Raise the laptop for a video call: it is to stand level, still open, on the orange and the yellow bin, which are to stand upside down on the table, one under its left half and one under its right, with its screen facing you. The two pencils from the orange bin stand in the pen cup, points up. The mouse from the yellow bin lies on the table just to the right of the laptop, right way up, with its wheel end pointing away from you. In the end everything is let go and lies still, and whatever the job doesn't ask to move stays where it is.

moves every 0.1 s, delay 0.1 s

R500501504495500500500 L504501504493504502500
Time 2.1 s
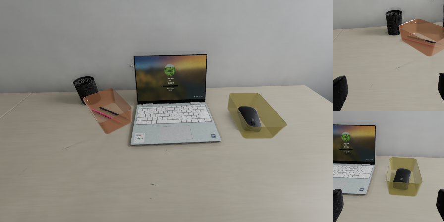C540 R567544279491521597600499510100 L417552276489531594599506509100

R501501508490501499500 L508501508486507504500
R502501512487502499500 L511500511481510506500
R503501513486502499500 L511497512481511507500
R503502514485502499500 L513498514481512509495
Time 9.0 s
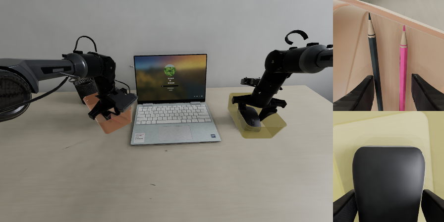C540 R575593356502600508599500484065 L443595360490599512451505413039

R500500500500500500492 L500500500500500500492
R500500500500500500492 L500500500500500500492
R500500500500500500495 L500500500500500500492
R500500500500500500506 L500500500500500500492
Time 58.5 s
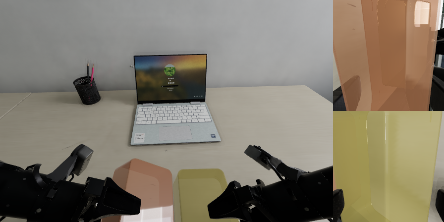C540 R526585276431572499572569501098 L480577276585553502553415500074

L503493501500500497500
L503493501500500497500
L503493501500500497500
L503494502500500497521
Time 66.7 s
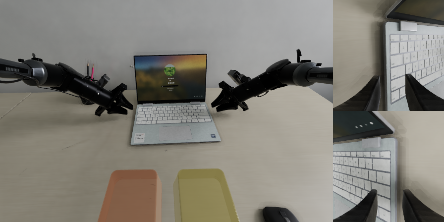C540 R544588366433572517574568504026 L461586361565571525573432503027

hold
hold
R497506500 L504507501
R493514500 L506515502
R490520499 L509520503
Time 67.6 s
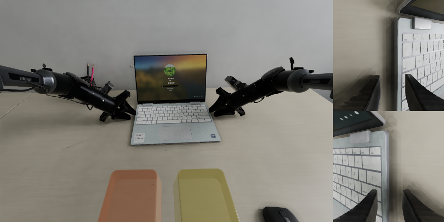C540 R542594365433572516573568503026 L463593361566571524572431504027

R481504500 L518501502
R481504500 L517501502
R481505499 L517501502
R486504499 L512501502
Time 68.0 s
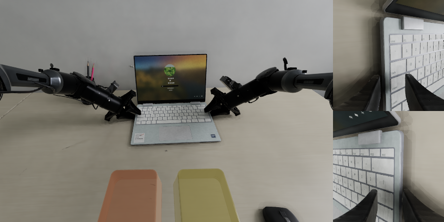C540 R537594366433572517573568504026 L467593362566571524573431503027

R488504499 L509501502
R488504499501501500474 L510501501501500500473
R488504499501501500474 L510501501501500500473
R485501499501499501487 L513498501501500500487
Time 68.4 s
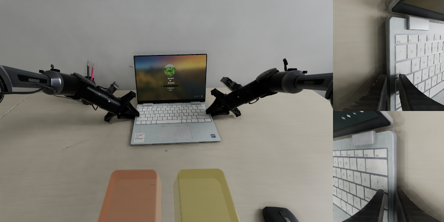C540 R539595366434573518574567503012 L466595362565572524573432504013

R484500499501499501488 L516493502502500499489
R484500498500499501488 L515495502502500499489
R485500498 L515495501502500499489
R488496498 L513491500
R490492498 L511486500
R492488498 L509483500
R494485499 L506479500
R497481499 L504475500
R499477499 L502472500
R499478500 L502473500
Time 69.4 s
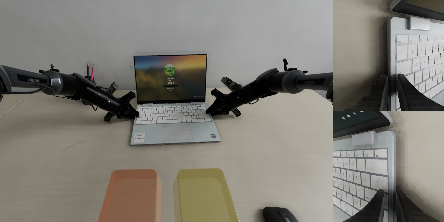C540 R539595366434573518574567503012 L466595362565572524573432505012

R499479500 L503473501
R499479501 L504473502
R499479501 L504473503503501499490
R499479501 L504474503503501499490
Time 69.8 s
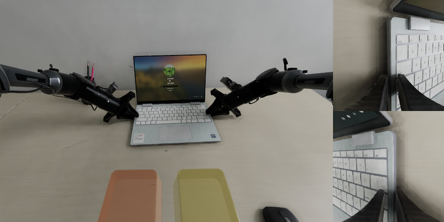C540 R538595365434573517575567502012 L466594361565572523574432506012

R499479501 L504473503503501499490
R500481502 L504475504504501499490
R500482504504499501490 L504478506505500499490
R501484505505499500490 L504482507505500499490
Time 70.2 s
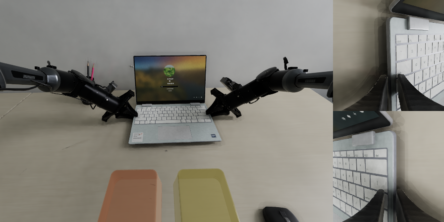C540 R538593364434573515574567500012 L466592360564573522574433507011

R501488505504499500490 L504487506504500499490
R501494503503499500490 L504492505
R501498502 L504496504
L503497503
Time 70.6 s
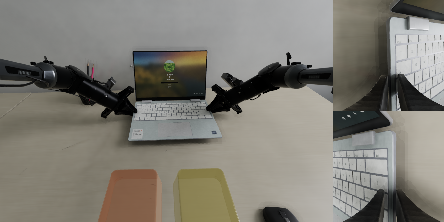C540 R538590365434573517574567502012 L466589361564573524574433505011

L503498503
L503499502
L502499502
hold
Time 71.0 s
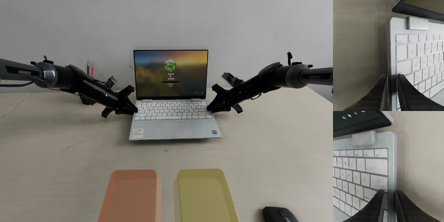C540 R539590365434573517574567503012 L466589361565572524574432504011

hold
R498500500
R498500500
hold
R498501500
R498501499
R497490491500501501490 L500490493
R497479484 L499479486500501499490
R496470478 L499470481
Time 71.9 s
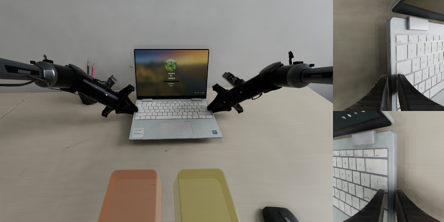C540 R539589364434573518574567503012 L466587361565572524574433504011

R496465477500501501490 L499464479
R496467474 L498467476
R495472470500501501490 L498472472499501500490
R494482465 L497482466
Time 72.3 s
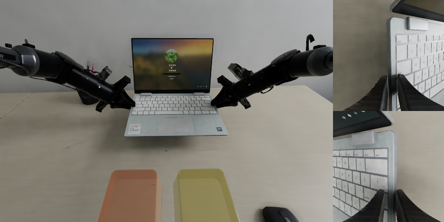C540 R539577357434573520575567503012 L466576355565571525573432501011

R494489461 L497489462
R493496458498500501490 L497497458
R493501456 L496502455
R494502469 L497504468
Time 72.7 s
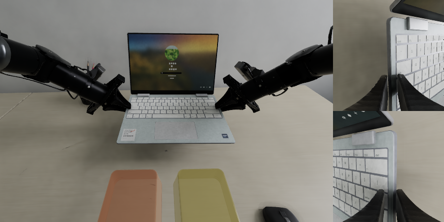C540 R538572345434573520574567502012 L466571343565572524574432501011

R494504468 L497505468
R494504463 L497505464498501499490
R494503469 L498505469
R494505466 L498506465497501499490
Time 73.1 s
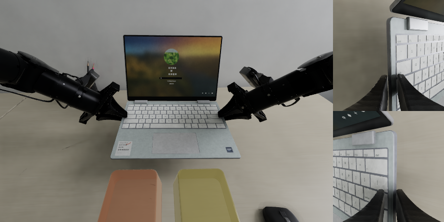C540 R538572335434572521574567502012 L465570333565571525574432500011

R493505461497500501490 L497506461497500499490
R494505468 L498506467496500499490
R494506464497500501490 L498507463496501499490
R493506460497500501490 L498507459496501499490
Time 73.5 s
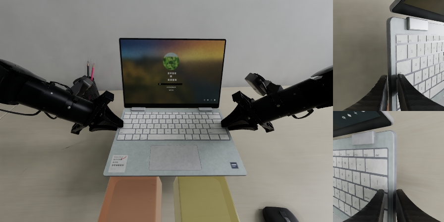C540 R537572325435572522575567502012 L465570324565571525574432499011

R494505466497500501490 L498507465496501499490
R494506464496499501490 L498507462495501499490
R494506459496499501490 L498508458495501498490
R494506466496499502490 L499507464495501498490
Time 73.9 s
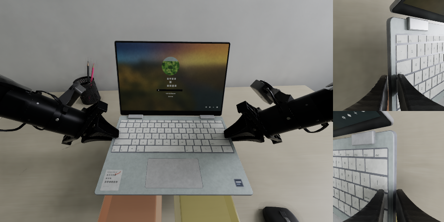C540 R536571315435573523575566502012 L464570315565571526574433498011

R494507462496499502490 L499508460494501498490
R494507458496499502490 L499508456494501498490
R495506464496499502490 L500507462494501498490
R495507461495499502490 L500509459494501498490
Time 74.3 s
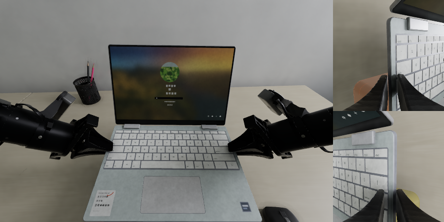C540 R535571305435572524575566502012 L463570305565571527574433498011

R494506457495499502490 L500508455494501498490
R495506464496499502490 L500508462494501498490
R495507463495499502490 L500509461493501498490
R495507464495499502490 L501509462493501498490
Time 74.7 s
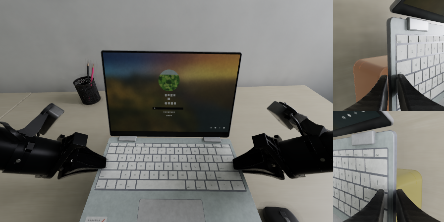C540 R535572295435572524575566502012 L462570295565571527575433497011

R495507466495498502490 L501509463493501497490
R495510469495498502490 L501512465492501497490
R496511472495498502490 L502513469492502497490
R496510476495498502490 L502512473493502497490
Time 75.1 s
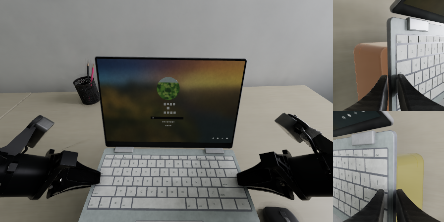C540 R534572287435572524575566502012 L462571287564571527575434497011

R496511481495498502490 L502514478493502497490
R496513485495498502490 L502515481493501497490
R496513486495498502490 L502515483493501497490
R496515487494498502490 L503517483492502497490
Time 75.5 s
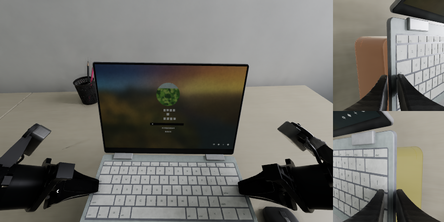C540 R534574285436572525575566503012 L462572285564571528575434496011

R496517486493498502490 L503519483491502497490
R496517486493498502490 L503519482491502497490
R497515486493498502490 L503516482491502497490
R497512486493498502490 L503513482491502497490
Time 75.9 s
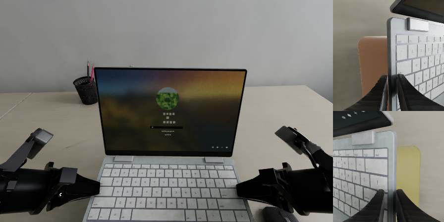C540 R534576285436572526575566503012 L461575285564571529575434496011

R497510486494498502490 L504511482491502497490
R497509486494497502490 L504511482491502497490
R497509486494497502490 L504511482491502497490
R497509486494497502490 L504510482491502496490
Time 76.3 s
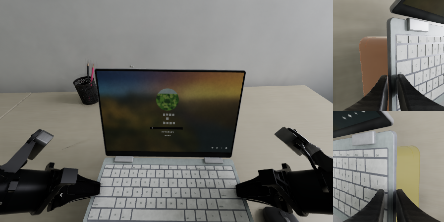C540 R534577285436572526575566502012 L461575285564571529575434497011

R497508487494497502490 L504508483492503497490
R497505489496497501490 L504504486494503497490
R498505490497498501490 L505502489496503497490
R498504491497498500490 L505502490497503498490
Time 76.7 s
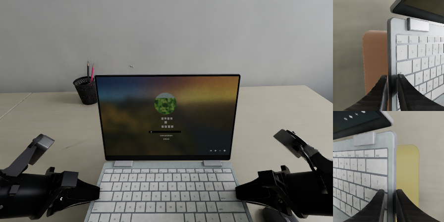C540 R534577284435572524574567501011 L461577284564572526574433500011

R498504491497498500490 L505501490497503498490
R498504491497498500490 L504501491497502498490
R498504492497498500490 L504501491497502498490
R498504492497499500490 L505501491498503498490
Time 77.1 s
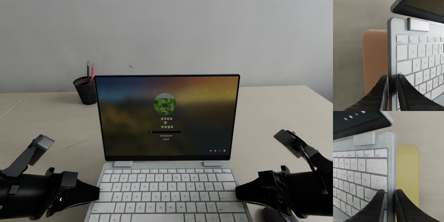C540 R534577284434572524574567501011 L461577283565572526574433501011

R498504492497499500490 L504501492498503499490
R498504492497499500490 L504501492498503499490
R498504491497498500490 L504501492498502498490
R498504491497498500490 L504501492498502498490
R498504492497498500490 L505501492498503499490
R498504492497499500490 L505501492498503499490
R498504492497499500490 L504501492498502499490
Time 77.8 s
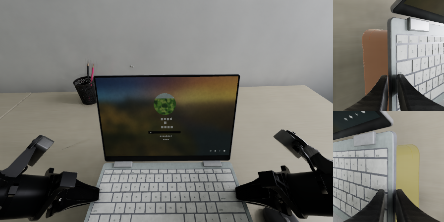C540 R534577284434572524574567501011 L461577283565572526574433501011

R498504492497499500490 L504501492498502499490
R498504492497498500490 L505501493498503499490
R498504492497498500490 L505501492498503499490
R498504492497498500517 L505501492498503499518
R498504492497499500517 L504501493498503499518
R508499492497499500514 L495496493498502499514
R522495498498501497500 L480494497
R530486501498502495512 L471486500500499505512
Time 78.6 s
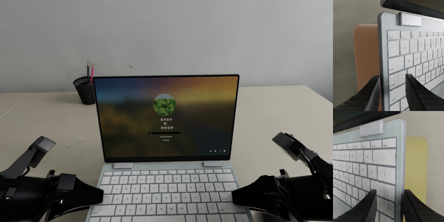C540 R532577281431570519571570503027 L463576280569569521571429501028

R535480505500504492511 L465480505502498508512
R537473509501505490526 L459475511503496513526
R538469510501506488521 L457473514504494516521
R538466511502506487531 L457470515505493517531
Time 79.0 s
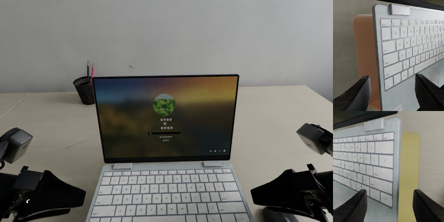C540 R540569279433573516574567504053 L457567277569570515571430499054

R538464510502507486522 L457468515505493516522
R529476511502507489510 L466479516505492513510
R520488511502507493500 L475490517506492509500
R513496512503507496500 L482499518506492507500
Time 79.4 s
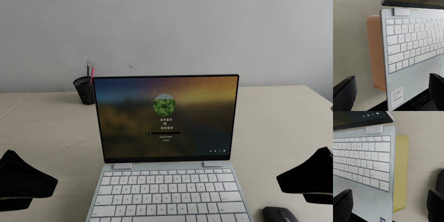C540 R547559279440579515580560505079 L449557276562577514578438498079

R511497514504507497500 L484500520507492506500
R511497515505508497500 L485500521508492506500
R511497515505508497500 L485500521508492506500
R509498513504506497500 L486501520508493505500
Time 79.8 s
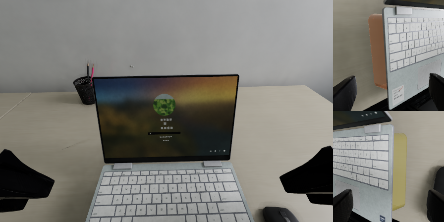C540 R548559279441579515580559503079 L448557276561578514579439500079

R507499510503504497500 L489501516506494504500
R504500506502503498500 L492501511505496503500
R502500503 L496501507503498502500
L498500503
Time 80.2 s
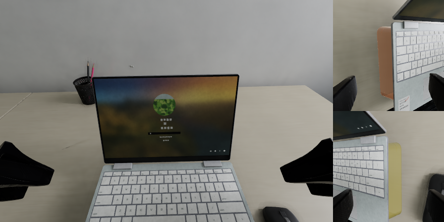C540 R550558282444580521582557501079 L445557280557579521581442501079

hold
hold
hold
hold
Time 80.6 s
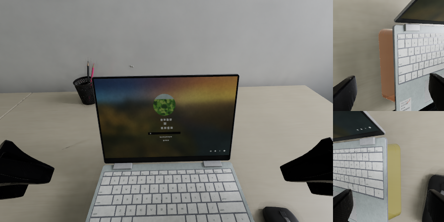C540 R550558282444580521582557501079 L445557281556580522581442501079

hold
hold
hold
hold
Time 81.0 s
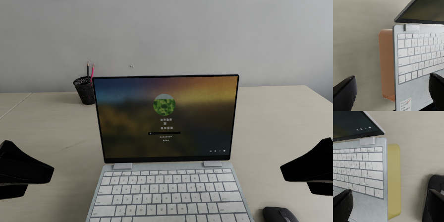C540 R550558282444580521582557501079 L445557281556580522582442501079

hold
hold
hold
hold
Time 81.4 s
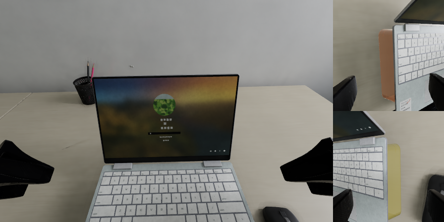C540 R550558282444580521582557501079 L445557281556580522582442501079

hold
